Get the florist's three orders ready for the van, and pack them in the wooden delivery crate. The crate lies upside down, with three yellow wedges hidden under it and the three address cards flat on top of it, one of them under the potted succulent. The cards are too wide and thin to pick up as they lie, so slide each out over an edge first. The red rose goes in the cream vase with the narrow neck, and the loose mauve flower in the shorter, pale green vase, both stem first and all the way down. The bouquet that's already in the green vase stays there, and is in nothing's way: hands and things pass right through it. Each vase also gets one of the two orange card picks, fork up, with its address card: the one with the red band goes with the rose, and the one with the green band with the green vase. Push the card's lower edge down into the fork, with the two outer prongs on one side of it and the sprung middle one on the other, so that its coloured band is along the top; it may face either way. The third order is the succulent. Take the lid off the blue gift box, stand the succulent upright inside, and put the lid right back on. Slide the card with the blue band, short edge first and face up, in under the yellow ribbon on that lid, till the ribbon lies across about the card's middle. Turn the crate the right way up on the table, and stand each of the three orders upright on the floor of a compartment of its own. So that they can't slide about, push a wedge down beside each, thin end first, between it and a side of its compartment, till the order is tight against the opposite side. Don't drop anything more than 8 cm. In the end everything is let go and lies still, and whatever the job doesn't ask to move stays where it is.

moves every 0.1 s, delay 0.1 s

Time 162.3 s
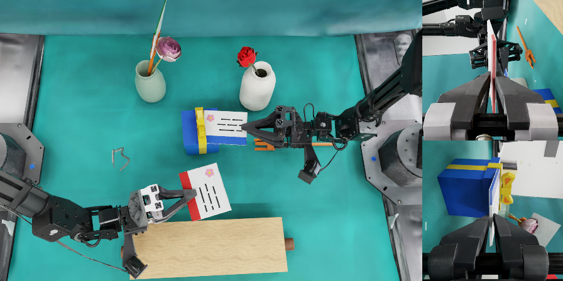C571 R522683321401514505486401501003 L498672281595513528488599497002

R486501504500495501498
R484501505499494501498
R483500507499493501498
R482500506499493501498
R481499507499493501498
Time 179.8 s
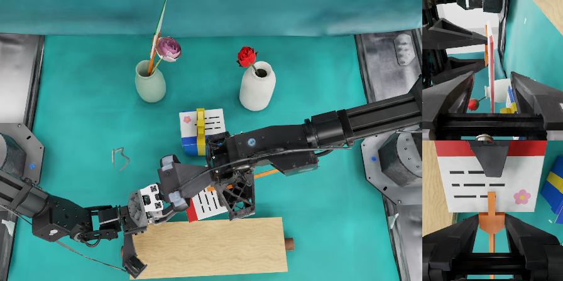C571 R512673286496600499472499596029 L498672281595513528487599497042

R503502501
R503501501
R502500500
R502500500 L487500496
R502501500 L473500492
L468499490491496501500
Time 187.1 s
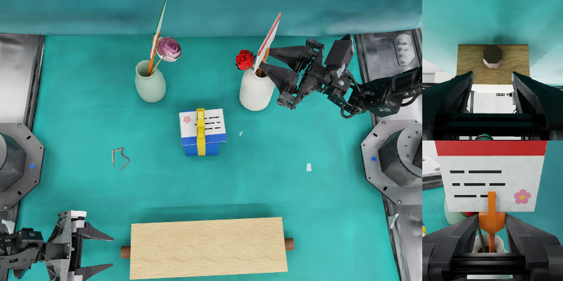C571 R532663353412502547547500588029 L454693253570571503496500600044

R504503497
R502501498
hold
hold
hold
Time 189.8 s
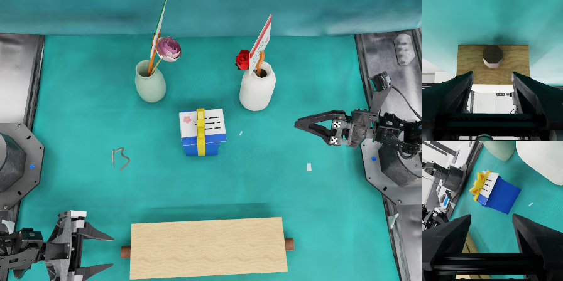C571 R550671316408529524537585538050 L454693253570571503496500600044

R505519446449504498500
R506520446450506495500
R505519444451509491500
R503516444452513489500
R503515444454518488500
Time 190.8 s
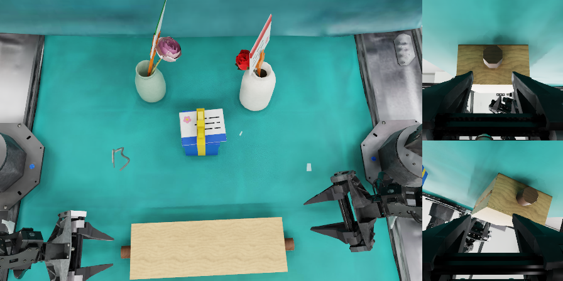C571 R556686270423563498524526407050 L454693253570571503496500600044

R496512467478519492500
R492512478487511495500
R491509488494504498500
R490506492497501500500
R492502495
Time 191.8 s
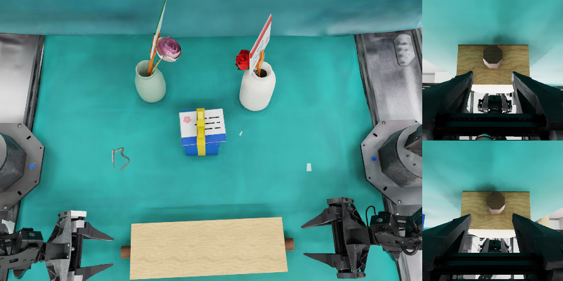C571 R555692260429570498503501400050 L454693253570571503496500600044

R497498496
R498499498
hold
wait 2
R491508500 L509508500500500500506
R482516499 L517517501501500500506
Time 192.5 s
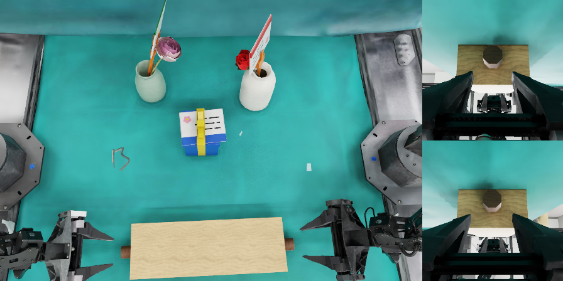C571 R553692258429570497503499400050 L454693254570571503496500600045

R480518500 L521518501
R482516499 L520514498
R488511498 L515509496
R491508499 L512506496
R496504499 L508501496
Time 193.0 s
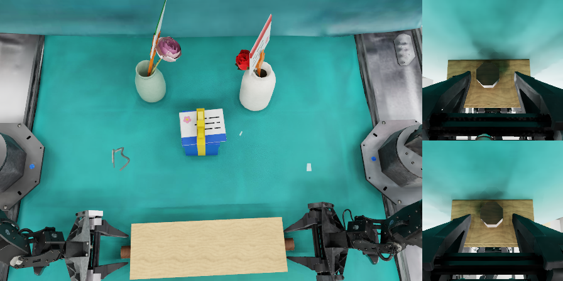C571 R546699258429570497503499400050 L460701255570572504496499600050

R498501500 L505499495
R500500501 L504497495
R500500501 L504497496
L504497496
L503497497
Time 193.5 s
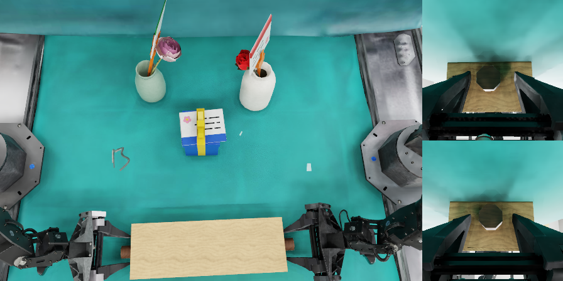C571 R545700258429570497504500400050 L461702255570572504496499600050

L503497497
L502498499
L501498499
hold
hold
R501500500500500500463 L500499500500500500463
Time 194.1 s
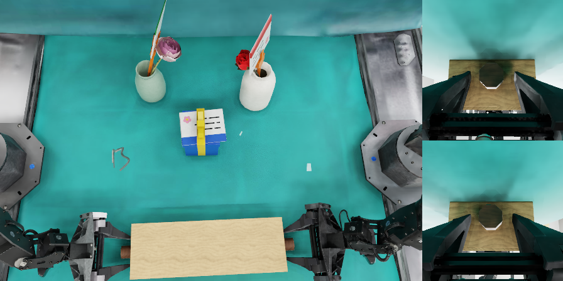C571 R545700258429570497503499400050 L462701254570571503496500600050

R501500501500500500463 L500500500500500500463
R501500501500500500476 L500500500500500500477
R500500500500500500488 L500499499500500500489
R500500500500500500488 L500499500500500500488
R500500500500500500488 L500499500500500500488
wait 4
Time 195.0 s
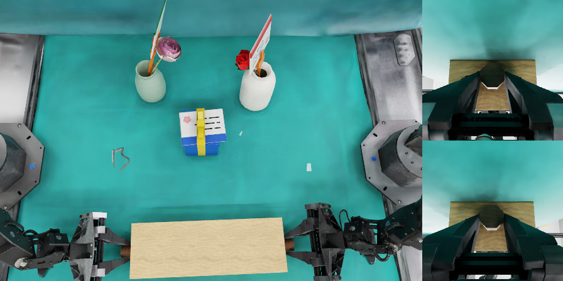C571 R545700258429570497503499400026 L462701254570571503496500600026

R500498500 L500498500
R500497501 L501497500
R501493500 L500494500
R500490500 L500490500
R500486500 L500486499
R500484499 L501484499
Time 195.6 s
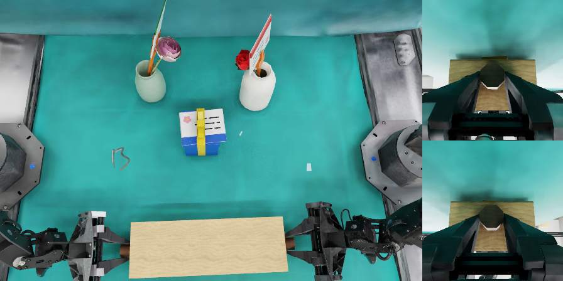C571 R545698258429570498503500400026 L462699255570571504496499600026

R500481499 L500482498
R500480499499501501490 L500480498499500498490
R500478497498500503490 L500478497498500496490
R499476497498500506490 L500476497499500494490
R498475497499500509490 L499477497500500492490
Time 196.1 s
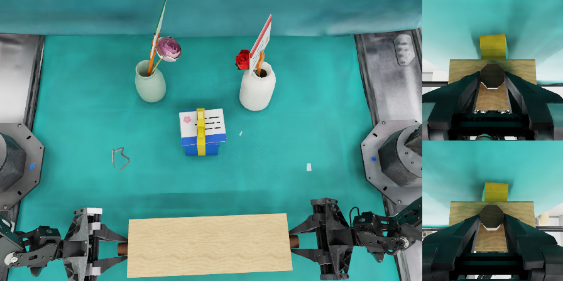C571 R546690259428569497503499400026 L462691255572570504495500600026

R499475498500500511490 L499476498501501490490
R499475499502500513490 L499478501503501487490
R498474500503500514490 L499479501505501486490
R498476500506499516490 L499480501508501485490
R499478499508499517490 L500480501510502484490
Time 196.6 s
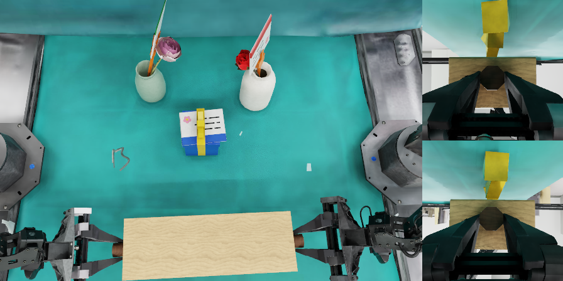C571 R546680259417556499503502400026 L462681254582557506494498600026

R499480499511498518490 L500483502514503483490
R499483498514497518490 L500487502516503483490
R498486499517496518490 L500492503520503483490
R499489499519495518490 L500494502522504484490
R499492500521494517490 L500496504524505484490
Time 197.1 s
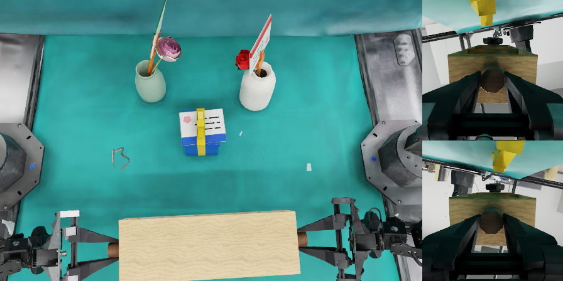C571 R545673259406533505503521402026 L463673254593534512495479598026

R500494501523494517490 L500498505525506485490
R500496502525493515490 L499499507527507487490
R500496503527492514490 L499500508530508488490
R500496505529492512490 L499500509532508490490
R500497507531492510490 L499500512532508492490
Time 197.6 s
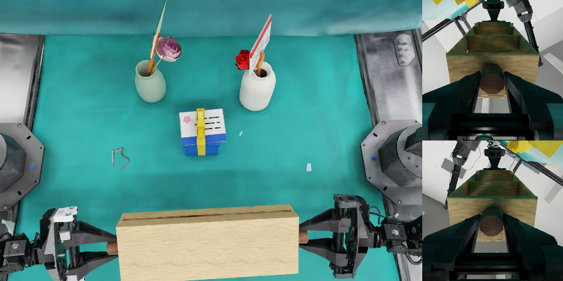C571 R545672261400509503502554416026 L463672256599511511496446584026

R500497509532493508490 L498501514533507494490
R500497511533494506490 L499500516534506496490
R501497512534496504490 L498500517535504498490
R500498513534498502490 L498500518535502499490
R500498514534499501490 L498499518535501500490
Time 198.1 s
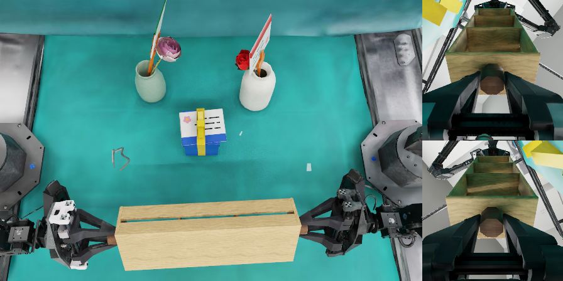C571 R545671265400500497501587451026 L462672261600502505499412548026

R500497515534500501490 L498498519535501500490
R501496516534500501490 L498497519535501500490
R500496517535500502490 L498497520536501500490
R500497517535500501490 L498497520536501500490
R500496518534500501490 L498498520535501500490
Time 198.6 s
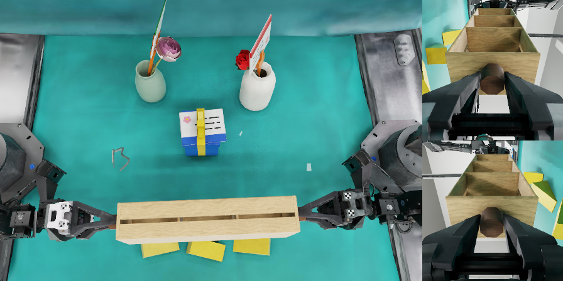C571 R545670272400500496500600503026 L462671269600501505501400496026

R500496518534499501490 L498497520535502501490
R500497518534498500490 L498497520534503501490
R500498517533497499490 L498498519534505502490
R500498516532496498490 L497499518533506503490
R500499516531495497490 L497500518532506505490
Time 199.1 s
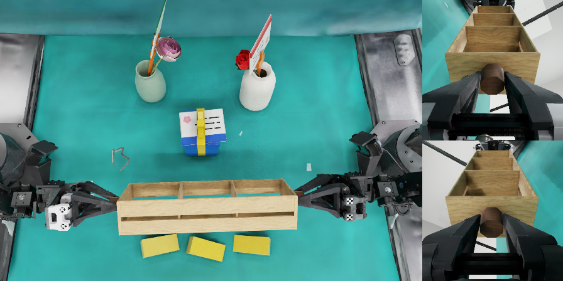C571 R544669279400502493498585553026 L462670277600502501502416446026

R500500517531495495490 L497501517532507507490
R500500516529495493490 L497502516530507508490
R500501515528495492490 L497503515529507510490
R500503514526495491490 L497506514527507511490
R499506514525496490490 L496509513526506512490
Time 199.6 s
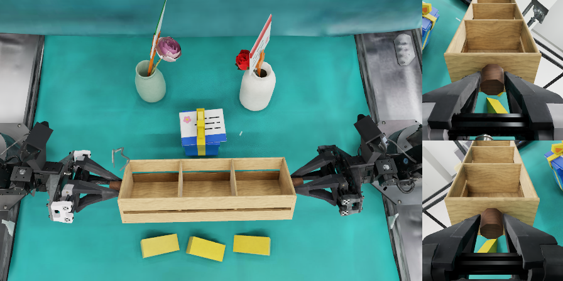C571 R544668286402514488497552585026 L462668284599513496503449414026

R499510512524496489490 L496514511524506512490
R499512510522496489490 L496518509522505513490
R499517508519497489490 L497521508520505513490
R499518507518497489490 L496524507518504514490
R499521505515498489490 L496526506515503513490
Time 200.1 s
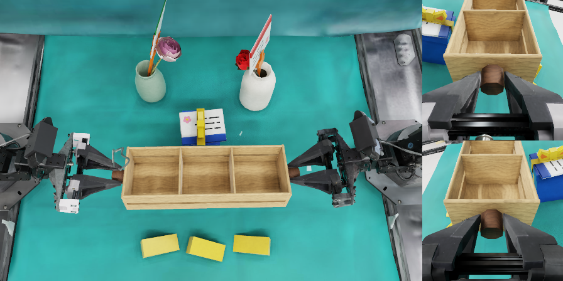C571 R544673292405531492498520598026 L461672290595531498504481402026

R499522505513499489490 L497527505513502512490
R499524504510499490490 L497529504510502512490
R499524503508500491490 L498530503508501511490
R498524503505500493490 L497531503506501510490
R498523501503500494490 L497530502504500508490
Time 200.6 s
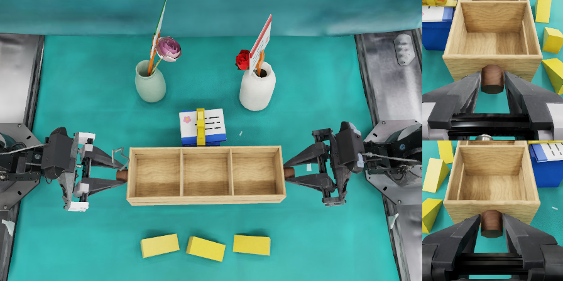C571 R544682294411545497498504600026 L461681292590544502503497400026

R498523500502500496490 L497528501502500506490
R498521499 L497527500501500504490
R498519499 L497526500
R498516499 L497523500
R498514499 L498519500
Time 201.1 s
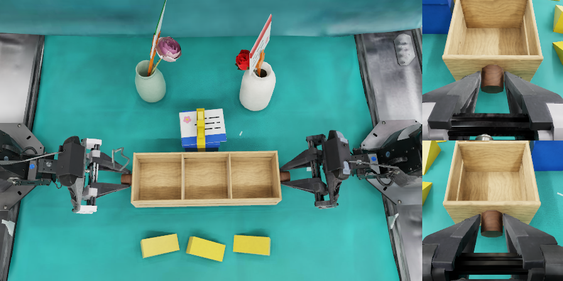C571 R544692294413550498498501600026 L461692292587549503504500400026

R498511500 L497517500
R498508500 L497513500
R498506499 L497510500
R498503500 L497506500
R499502500 L498505500
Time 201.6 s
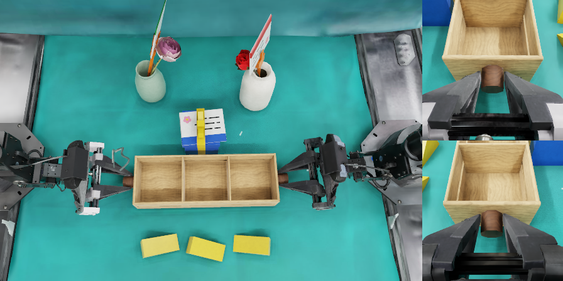C571 R544695294413549497498501600026 L461696292587549503503500400026

R499503500 L498505500
R498503499 L498505500
R498502500 L497505500
R498502500 L498505500
R499503500 L497505500
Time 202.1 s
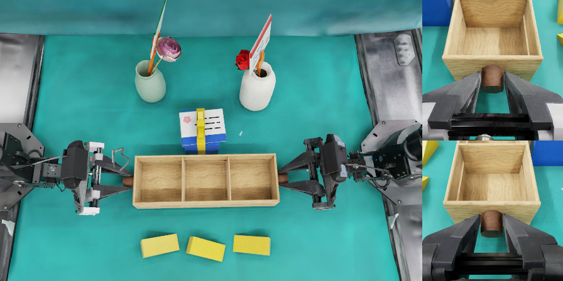C571 R544695294413549497498501600026 L461696292587549503503500400026

R499503499 L497505500
R499503500 L497505500
R498502500 L497505500
R498502500 L498505500
R499503499 L497505500
R499503499 L498505500
R499502499 L497505501
R499502499500500499517 L498505501500500501518
R499503500500501499517 L497505500500500502518
R498502500500500499512 L497505500500500502512
R498500499 L498503500
L498502500
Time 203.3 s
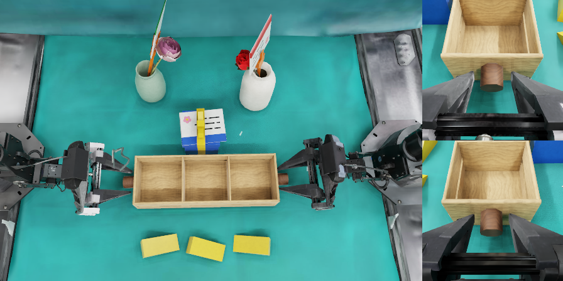C571 R544696294413550498498501600041 L461697292587549503503500400042

hold
L499502500
L498501501
hold
R503487501 L496487501
R506474501500501501500 L493473501
R505465504493505501500 L490469502504504502500
R502463504486507500500 L488473503507507505500
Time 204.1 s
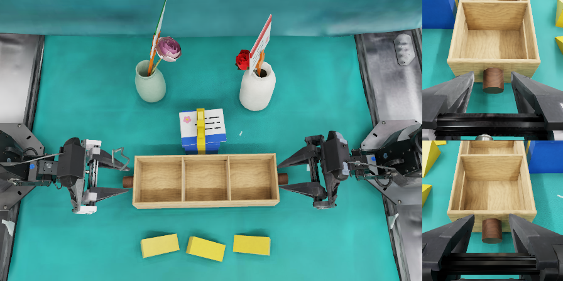C571 R543689294412548498499503600041 L460692293587550503503501400042

R490460510477512499500 L489479509513513509500
R477456516470517498500 L490482515518517512500
R466454520467520494500 L493484519524521514500
R462455521467520490500 L496481518526525515500
R460461521470519484500 L496481517528529519500
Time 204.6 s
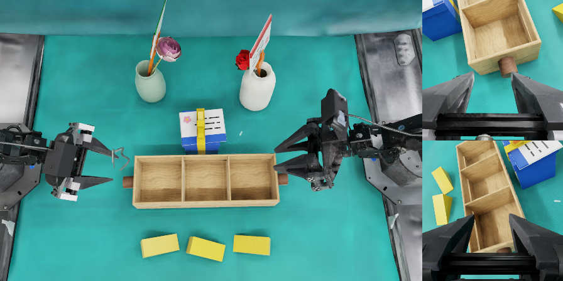C571 R536671300415552499523541588041 L454683297576564497475525406042

R458464521471519480500 L496481516527532521500
R458475523475520473500 L496481516524534524500
R459483523478520469500 L496481516522534526500
R461494523483521466500 L497482516519535529500
R461499523486521466500 L496482516517536530500
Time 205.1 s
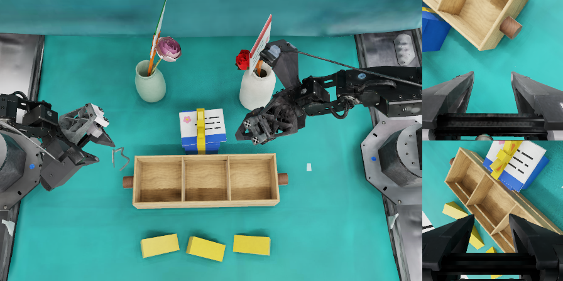C571 R519660310440580496568554550041 L451677304545589495422536448042

R463507523490523465500 L496485515512532528500
R464512523493525465500 L498485514509527525500
R469517521497523469500 L500488511506520520500
R473520518500521473500 L500489508504515515500
R482517513501514483500 L502492505502508508500
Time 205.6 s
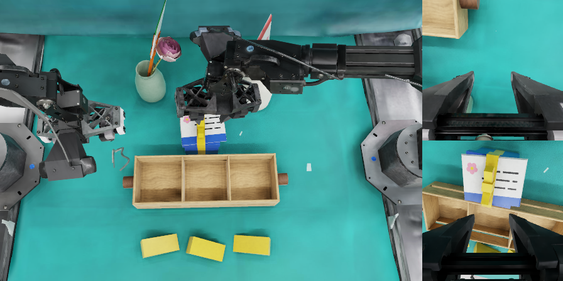C571 R503667318487599497598513512041 L448673309505600499400504492042

R490515508501508490500 L503494502500504503500
R494508505501504497500 L504495501
R497504504 L505495500
R498498503 L504496500
R499495503 L504496500
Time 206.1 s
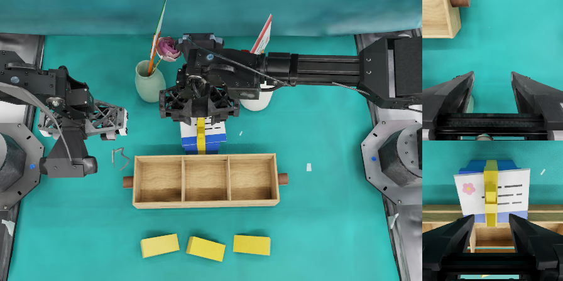C571 R500675320500600498600500502041 L448672310499600500400499498042

R499494502 L503497500
R500494502 L501498501
R500494502
R500494502
R499495501
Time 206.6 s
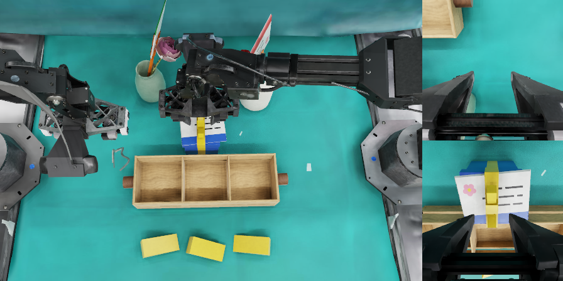C571 R500675320500600499600500502041 L448672310500600499400500498042

R499494502
R499496500
R499496500
R499497499
R499497499
R500497500
R500497500
hold
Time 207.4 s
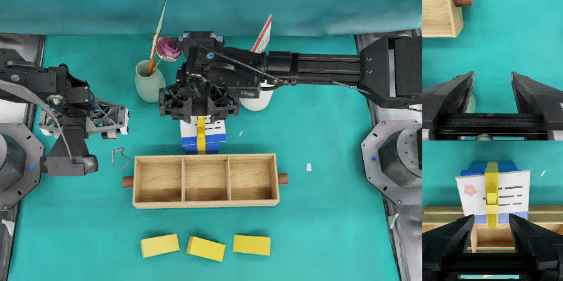C571 R500674321500600499600500501041 L448671310500600499400500498042

hold
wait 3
R500510501500500500495
R501519500500499500495
R503524500
R504525499
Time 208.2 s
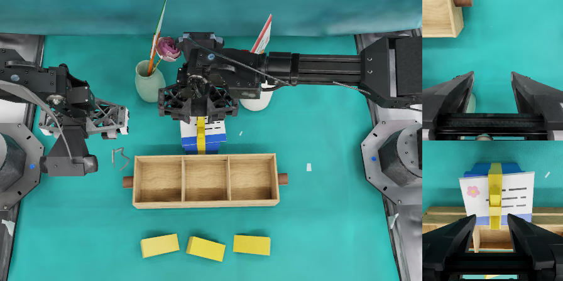C571 R499675321497600500600503501037 L448671310500600499400500498042

R504522500
R504521500500500497500
R504519499500500497500
R505518499500499496500
R506515499499500496500
